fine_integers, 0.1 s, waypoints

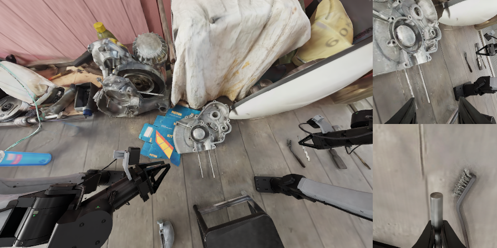R 198 -546 100, 3 19 -98, 16 -97 -18, 8. L 77 84 251, 53 -71 -47, -17 -63 76, 39. Camera 92 3 612, 34 3 -94, 3 -100 -2
19810,-54626,10027,-29467,-2286,-631,844,7698,8427,25076,21375,1104,7116,3874

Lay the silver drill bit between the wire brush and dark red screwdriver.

19992,-61835,8101,-29868,-2695,-502,0,7661,8431,25113,21409,1118,7061,3918
